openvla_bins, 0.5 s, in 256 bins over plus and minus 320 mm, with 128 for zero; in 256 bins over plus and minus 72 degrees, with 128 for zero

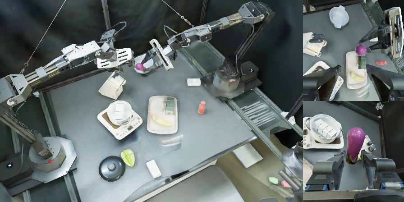R -31 -155 1103, -79 50 36, -49 -86 14, 25. L -99 -139 1021, 41 13 90, 90 -19 -39, 49. Camera 1005, 0 -63 -78

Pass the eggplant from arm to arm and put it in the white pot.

128 128 128 128 128 128 0 138 125 141 131 127 128 195
